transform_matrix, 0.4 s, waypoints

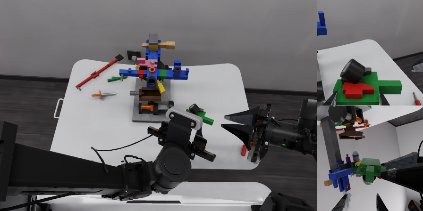R 217 -190 226, 40 83 -38, -85 49 18, 27. L 222 -100 213, 85 -48 -24, -45 -88 14, 44. Camera 0 -1 700, 48 -2 -88, 1 -100 3
right matrix: -0.334 -0.852 0.404 0.217 -0.252 0.494 0.832 -0.190 -0.908 0.176 -0.380 0.226; gripper: 0.027
left matrix: 0.276 -0.455 0.847 0.222 0.007 -0.880 -0.475 -0.100 0.961 0.137 -0.240 0.213; gripper: 0.044

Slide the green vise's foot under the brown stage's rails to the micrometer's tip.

right matrix: -0.393 -0.841 0.371 0.209 -0.230 0.481 0.846 -0.187 -0.890 0.247 -0.382 0.221
left matrix: 0.276 -0.456 0.846 0.222 0.006 -0.880 -0.475 -0.100 0.961 0.136 -0.240 0.213; gripper: 0.000
